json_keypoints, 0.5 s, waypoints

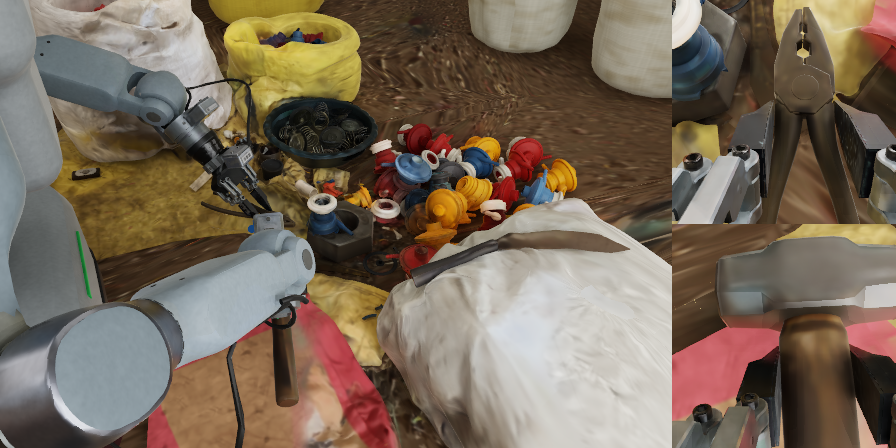R 322 -93 95, 18 53 -83, 95 -31 1, 34. L 370 104 131, 43 -56 -71, -79 -62 0, 32. Camera 116 -747 836, 33 69 -64, 90 -44 -1
{"right": {"points": [299.8, -156.1, 194.8, 295.9, -84.4, 95.0, 347.3, -101.3, 95.5]}, "left": {"points": [318.4, 170.8, 216.0, 349.7, 87.9, 130.9, 390.9, 120.3, 130.8]}}

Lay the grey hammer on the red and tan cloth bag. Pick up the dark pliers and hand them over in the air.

{"right": {"points": [233.1, -221.5, 185.4, 230.5, -156.0, 84.4, 250.4, -158.2, 84.4]}, "left": {"points": [334.4, 112.9, 234.0, 338.3, 27.9, 148.8, 358.1, 31.1, 148.9]}}
